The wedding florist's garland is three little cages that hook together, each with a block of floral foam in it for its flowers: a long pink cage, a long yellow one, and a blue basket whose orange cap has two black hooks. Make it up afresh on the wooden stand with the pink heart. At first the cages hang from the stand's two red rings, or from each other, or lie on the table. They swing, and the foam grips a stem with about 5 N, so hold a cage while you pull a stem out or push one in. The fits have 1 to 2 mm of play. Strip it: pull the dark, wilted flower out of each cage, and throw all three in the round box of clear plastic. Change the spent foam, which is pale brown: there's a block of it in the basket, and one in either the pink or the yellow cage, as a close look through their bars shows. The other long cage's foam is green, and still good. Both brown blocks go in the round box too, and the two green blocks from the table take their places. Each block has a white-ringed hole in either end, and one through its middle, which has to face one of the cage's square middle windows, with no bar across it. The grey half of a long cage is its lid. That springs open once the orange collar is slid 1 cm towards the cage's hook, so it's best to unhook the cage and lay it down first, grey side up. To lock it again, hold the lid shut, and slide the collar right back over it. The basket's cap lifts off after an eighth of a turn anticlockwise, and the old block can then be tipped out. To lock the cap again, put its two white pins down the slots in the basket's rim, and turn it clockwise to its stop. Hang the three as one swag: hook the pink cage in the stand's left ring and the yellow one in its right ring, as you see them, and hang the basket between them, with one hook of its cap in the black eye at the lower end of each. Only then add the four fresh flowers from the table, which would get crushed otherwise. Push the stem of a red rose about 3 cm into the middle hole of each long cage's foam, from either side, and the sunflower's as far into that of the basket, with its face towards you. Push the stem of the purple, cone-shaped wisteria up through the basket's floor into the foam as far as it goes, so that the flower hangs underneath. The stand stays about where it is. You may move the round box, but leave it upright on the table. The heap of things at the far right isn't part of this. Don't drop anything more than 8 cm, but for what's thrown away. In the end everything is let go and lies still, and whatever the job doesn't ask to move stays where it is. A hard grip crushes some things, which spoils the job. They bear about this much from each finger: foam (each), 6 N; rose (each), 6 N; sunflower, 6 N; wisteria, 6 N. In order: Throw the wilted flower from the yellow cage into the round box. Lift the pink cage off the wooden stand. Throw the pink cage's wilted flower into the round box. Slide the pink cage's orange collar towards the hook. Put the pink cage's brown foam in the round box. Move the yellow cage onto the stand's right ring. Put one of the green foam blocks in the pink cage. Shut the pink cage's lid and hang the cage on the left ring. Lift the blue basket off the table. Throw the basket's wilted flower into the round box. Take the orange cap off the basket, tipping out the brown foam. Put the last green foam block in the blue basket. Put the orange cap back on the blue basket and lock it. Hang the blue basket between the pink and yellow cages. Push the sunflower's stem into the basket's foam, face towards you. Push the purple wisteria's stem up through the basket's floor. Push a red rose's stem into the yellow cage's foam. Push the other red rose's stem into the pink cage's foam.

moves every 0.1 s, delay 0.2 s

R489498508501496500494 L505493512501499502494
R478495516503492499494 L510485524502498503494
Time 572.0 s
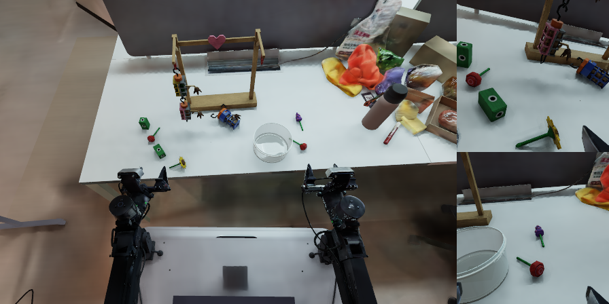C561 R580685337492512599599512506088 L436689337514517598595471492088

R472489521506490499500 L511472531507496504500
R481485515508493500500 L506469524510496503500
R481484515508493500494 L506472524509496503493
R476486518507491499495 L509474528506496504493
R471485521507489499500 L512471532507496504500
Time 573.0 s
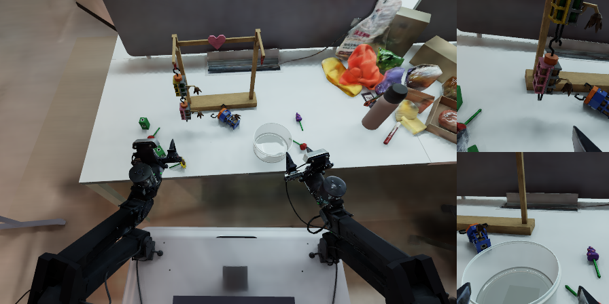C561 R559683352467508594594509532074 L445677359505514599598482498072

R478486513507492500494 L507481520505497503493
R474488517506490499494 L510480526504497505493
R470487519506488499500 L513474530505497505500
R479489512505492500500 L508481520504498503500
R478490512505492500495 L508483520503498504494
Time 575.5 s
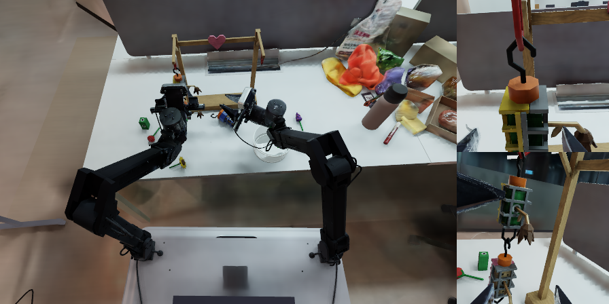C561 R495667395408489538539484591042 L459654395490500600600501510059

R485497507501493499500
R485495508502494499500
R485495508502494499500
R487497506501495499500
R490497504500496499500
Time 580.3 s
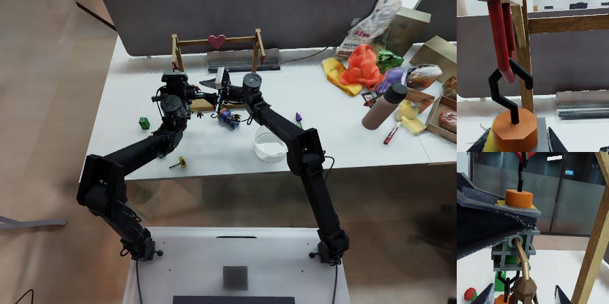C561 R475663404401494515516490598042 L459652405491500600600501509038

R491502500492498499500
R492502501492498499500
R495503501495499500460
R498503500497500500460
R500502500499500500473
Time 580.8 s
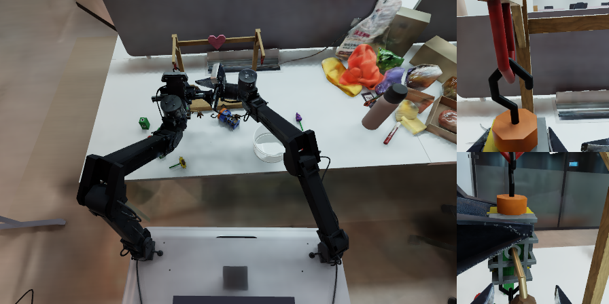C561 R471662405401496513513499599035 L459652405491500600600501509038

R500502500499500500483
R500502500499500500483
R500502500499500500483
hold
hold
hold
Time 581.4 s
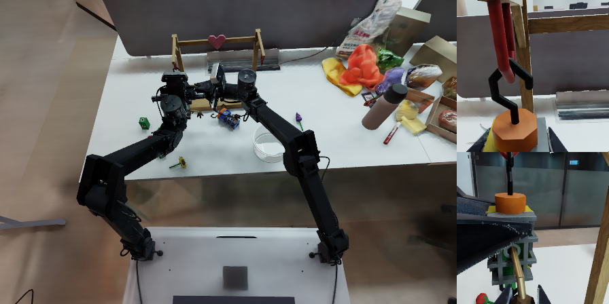C561 R471663405401496513513501599017 L459652405491500600600501509038

hold
R507501501
R514501501
R519502501
R523502501499499501490
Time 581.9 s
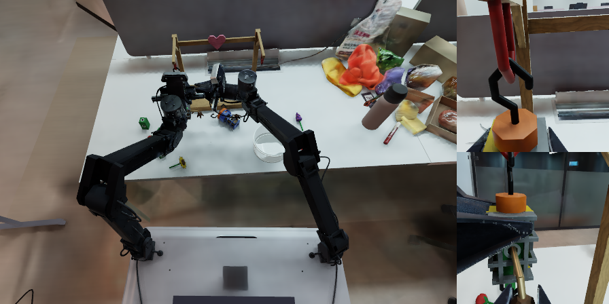C561 R472663405401496514514501599017 L459652405492500600600501508038

R524501502500499503490
R522500502500499504490
R513495501501499504490
R506490499502499503490
R501491498
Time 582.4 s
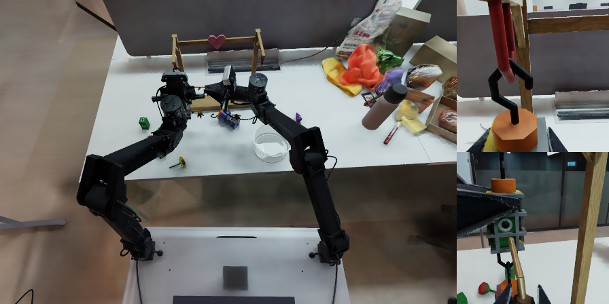C561 R481666406401494514514504599017 L459652405492500600600501508038

R500494498
R500494499 L499501500500500500518
R500494499 L500501500500500500518
R500494499 L500500500500500500515
R500495499
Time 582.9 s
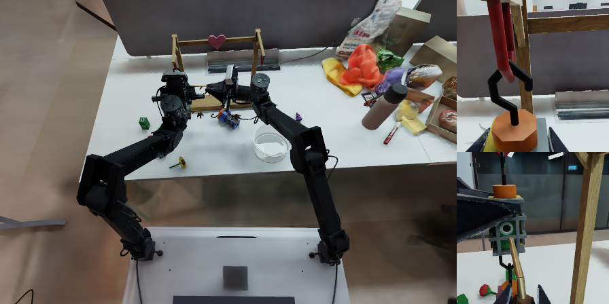C561 R482665406401492513513504599017 L459653406492500600600501508045

R500495499 L499498499
R500496500 L499498499
R500497500 L499498499
L499498499
hold
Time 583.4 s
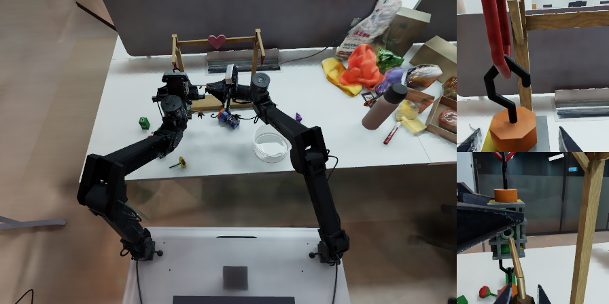C561 R482664406401492513513503599017 L459653406492500600600501508054

L500499488
L500500477
L502499472
L503499472
R513506493499502495490 L502500483
R525511486497504490490 L500500494
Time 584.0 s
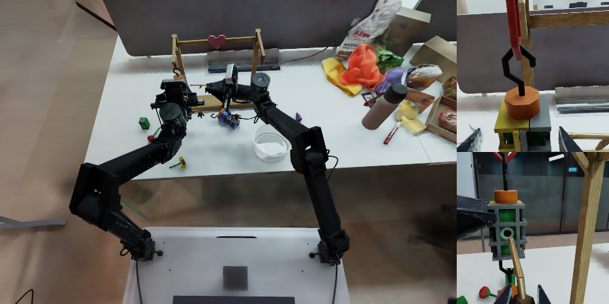C561 R482664406401492513513503599017 L459653397492500600600501508054

R528512486498504488490
R531514487498504487490
R531519483496504487490
R529519482495504487490
R529516481496504487490
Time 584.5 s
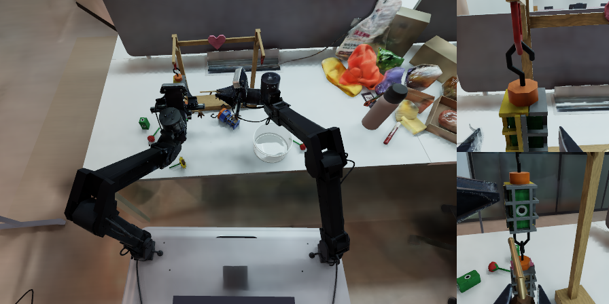C561 R493666399402507517518505598017 L459653394491499600600501509054

R531516480496504487490
R531516481496503487490
R531517481496503487490
R532518479495504486490
R530518479495504487490
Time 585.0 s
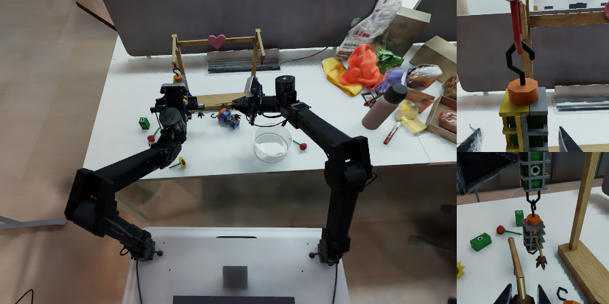C561 R507669389406526522524505597017 L459653394491500600600501509054

R531519480495503487490
R533521480494503486490
R532521481494503487490
R532524483494503487490
R532526484494503486490
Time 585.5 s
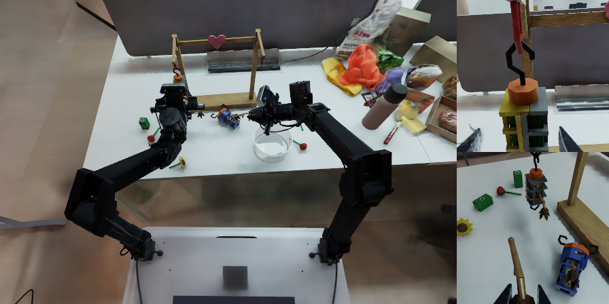C561 R521673380414545525531505595017 L459653394491500600600501509054

R532527486494503487490
R531528489494503487490
R530531492494503488490
R528530493495502489490
R519522494496501492490
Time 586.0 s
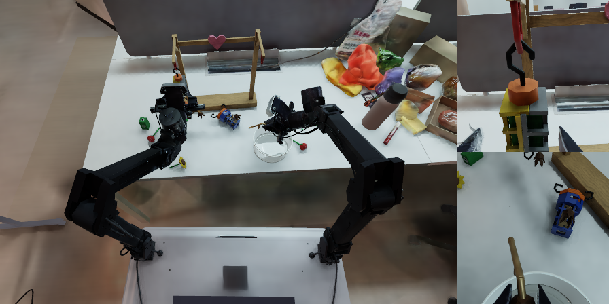C561 R536682375426562527537503593017 L459653394491500600600501509054

R514520497496501494490
R512520498496501495490
R513522498495501495490
R511521498495501495490
R509518498496500496490
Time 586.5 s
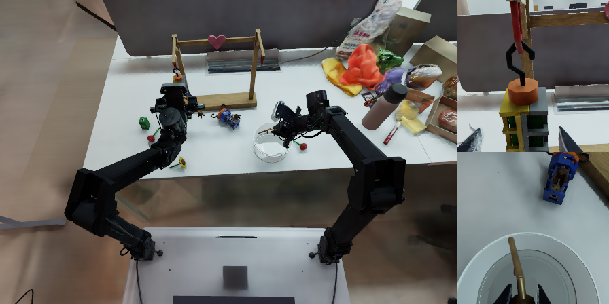C561 R543689375435570528540501592017 L459653394491500600600501509054

R507515497496500497490
R507515497496500498490
R507515497496500498490
R507515497496500498490
R506514497496500498490
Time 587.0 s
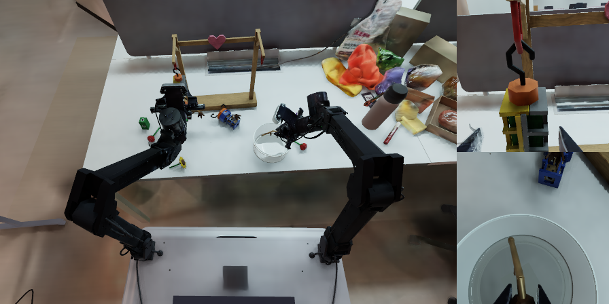C561 R547693375438574527541500591017 L459653394491500600600501509054

R504512496496500498490
R503510496497500499490
R502509496497500500490
R501508496497500500490
R501507497
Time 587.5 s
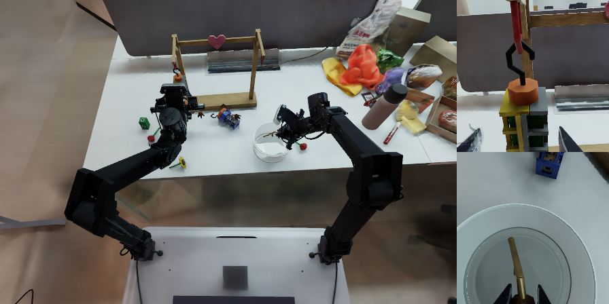C561 R548695375440575527541500591017 L459653394491500600600501509054

R501507497
R501506497
R500504498
R500502499
hold
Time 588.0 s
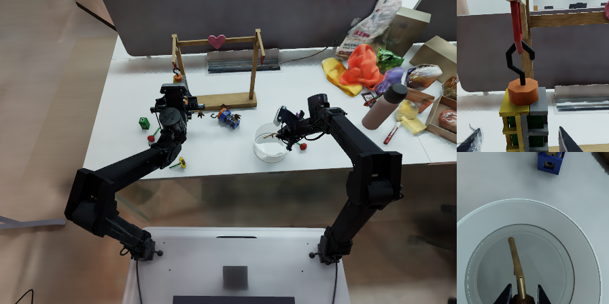C561 R549696375440576526542502591017 L459653394491500600600501509054

hold
hold
hold
R499500500500500500526 L500515498
R499500500500500500526 L500530497
R500499500500500500520 L501538497
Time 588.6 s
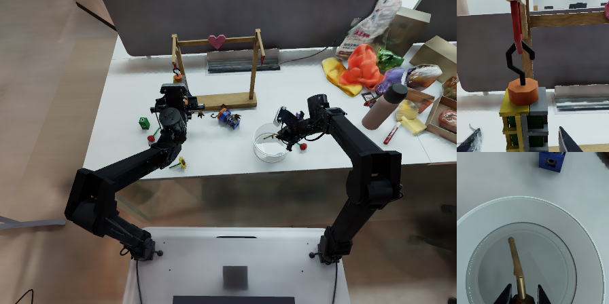C561 R549697375440576525542502591019 L459654394491499600600501509054

L501537497500500501500
L500534496
L500534496
L500535496502499500505
L500534496502499501505
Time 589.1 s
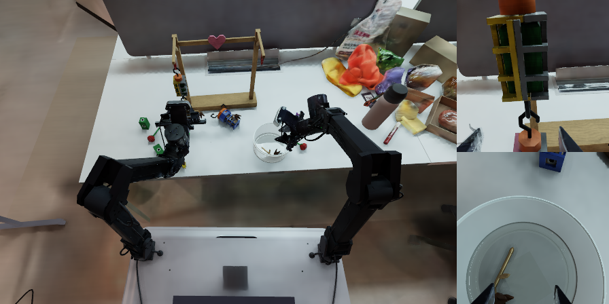C561 R549697375440576525542503591041 L459672392491501600600503509054

L500531496
L500519498
L500515498
L500516498
L500518498
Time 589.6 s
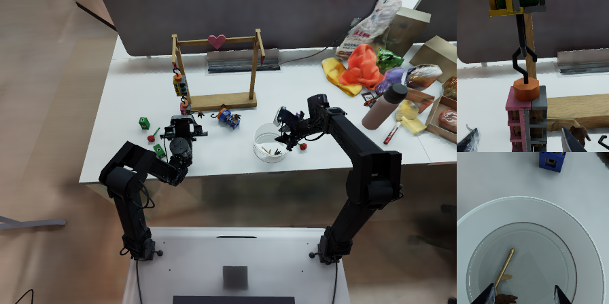C561 R549697375440576525542503591041 L459686390490500600599504510058

L500514498
L500511498
L500510499
L500509499
L500509499
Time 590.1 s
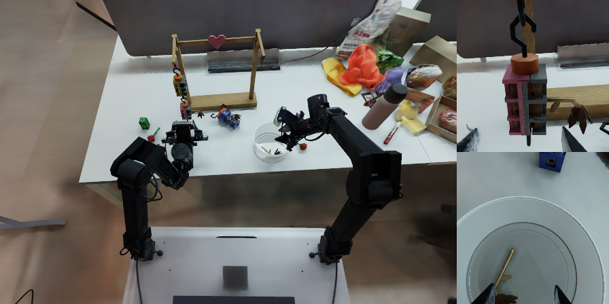C561 R549697375440576525542503591041 L459693390490500600599504510058

L500509498500500501500
L500509498
L500505499
L500503499
hold
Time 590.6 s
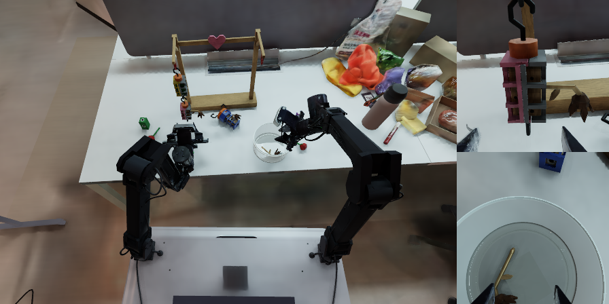C561 R549697375440576525542503591041 L459696389490499600599504510058

L500502500
L500502500
L500503500
L500502500
hold
hold
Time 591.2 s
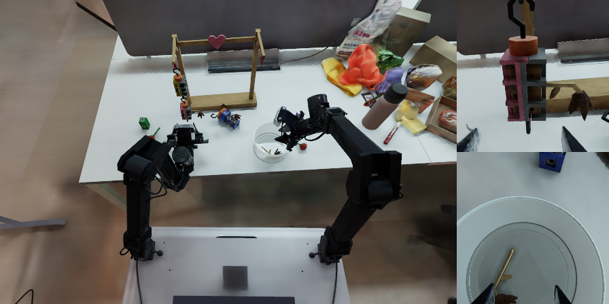C561 R549697375440576525542503591041 L459697389490500600599504510058

hold
L501499512
L501498522500501500500
L501499522
L500502518
L500502515
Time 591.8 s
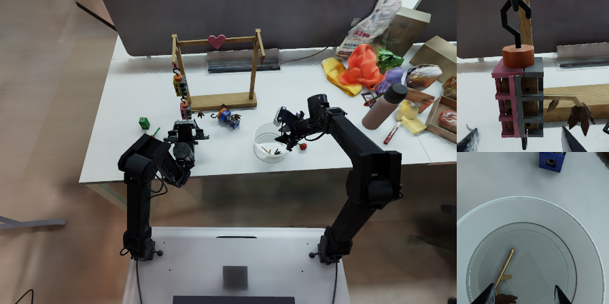C561 R549697375440576525542503591041 L459696394490498600599504510058

L501502513
L501502511
L501502508
L501502504500501501460
L501501501500501500460
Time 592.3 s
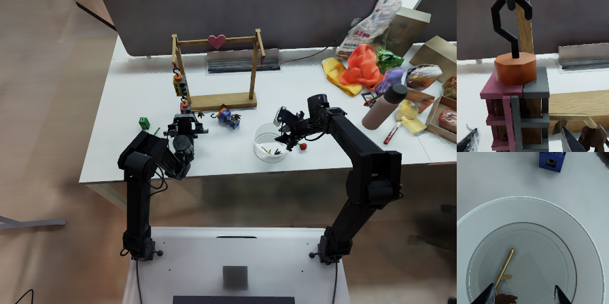C561 R549697375440576525542503591041 L458696400490499600599504510058

L501500500500501500460
L501500500500501500463
L501500500500501500463
L500499500500500500463
L499494500
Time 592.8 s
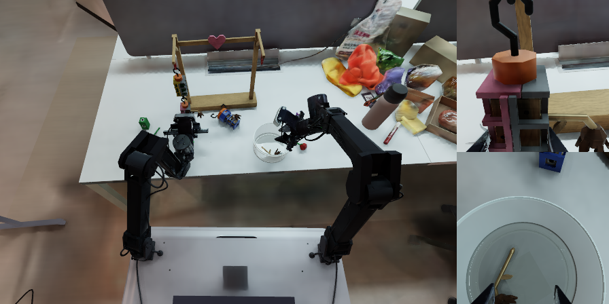C561 R549697375440576525542503591041 L458696401491499600599505509038

L498488500
L499489500
L500492500
L500497500
L500496500
